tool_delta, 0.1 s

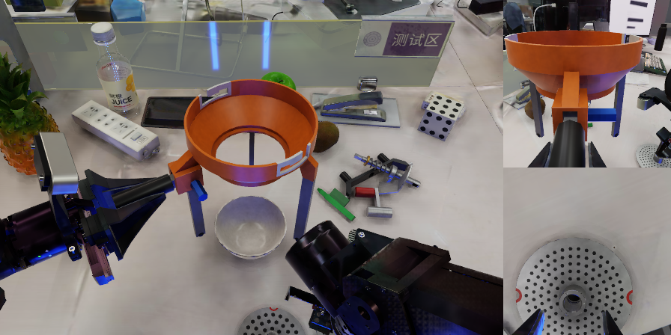R 133 559 208, 14 94 30, 92 -1 -38, 37. L -113 383 291, 88 0 47, 47 -1 -88, 20. Camera 604, 0 76 65, 100 0 0

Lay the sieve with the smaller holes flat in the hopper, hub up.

R499498518501501499501 L483500499500503502480
